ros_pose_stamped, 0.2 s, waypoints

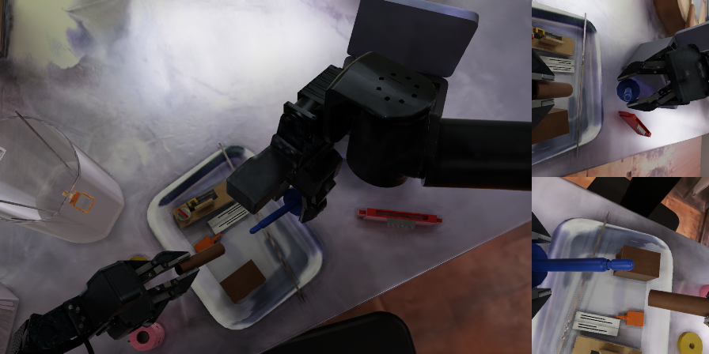R 335 -52 102, -35 20 -91, 82 53 -20, 43. L 282 121 131, 24 -78 -57, -96 -28 0, 17. Camera 206 25 1006, 19 -5 -98, -26 -97 0
right_pose: {position: {x: 0.3348, y: -0.0515, z: 0.1019}, orientation: {x: -0.484, y: -0.850, z: 0.001, w: 0.208}}
right_gripper: {position: 0.0427}
left_pose: {position: {x: 0.2823, y: 0.1208, z: 0.1307}, orientation: {x: 0.710, y: -0.531, z: 0.371, w: 0.275}}
left_gripper: {position: 0.0172}

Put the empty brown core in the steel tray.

right_pose: {position: {x: 0.3350, y: -0.0514, z: 0.1021}, orientation: {x: -0.484, y: -0.850, z: 0.001, w: 0.207}}
right_gripper: {position: 0.0000}
left_pose: {position: {x: 0.2902, y: 0.1118, z: 0.1001}, orientation: {x: 0.708, y: -0.537, z: 0.367, w: 0.277}}
left_gripper: {position: 0.0000}
